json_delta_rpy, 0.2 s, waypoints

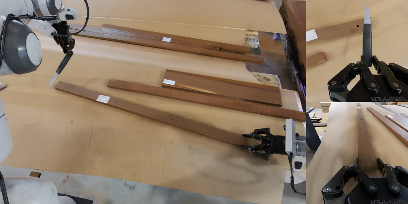R 421 -330 24, 14 89 -43, 99 -16 1, 49. L 666 548 167, -12 2 -99, 35 94 -3, 26. Camera 6 -20 812, 56 12 -82, 20 -98 -1

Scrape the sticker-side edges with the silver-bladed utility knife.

{"right": {"position": {"x": -1.7, "y": -1.0, "z": -1.9}, "rotation": {"roll": -0.5, "pitch": 0.5, "yaw": 0.0}, "grip": 0.10}, "left": {"position": {"x": -1.7, "y": -1.0, "z": 0.5}, "grip": 0.00}}
